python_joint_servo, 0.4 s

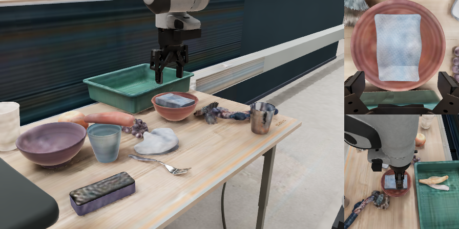R joints -2 26 -11 -111 9 137 120, 611 -137 126, 1 2 -100, 7 100 2, 85. Camera 23 597 409, 57 -72 -40, -79 -62 0
arm.servo_j([-0.037, 0.460, -0.200, -1.932, 0.164, 2.384, 2.091])
arm.gripper.move(0.085)

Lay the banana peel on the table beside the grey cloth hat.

arm.servo_j([-0.062, 0.629, -0.189, -1.595, 0.231, 2.194, 2.132])
arm.gripper.move(0.069)
